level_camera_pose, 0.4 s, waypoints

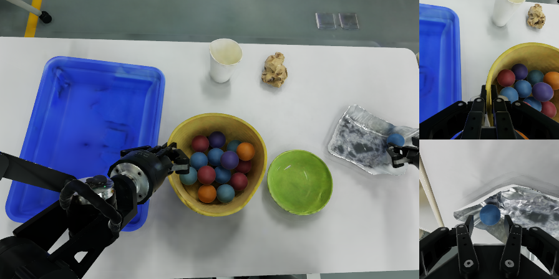R 527 663 212, 14 84 52, -94 28 -20, 52. L -32 571 162, 30 78 55, 95 -26 -17, 9. Camera 714, 8 95 30, 100 -8 0
R632666303514584552406528480052 L492643291530578555595474483009

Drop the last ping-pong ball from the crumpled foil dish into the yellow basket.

R633672306514584552406528480040 L492643291531578555595474483000
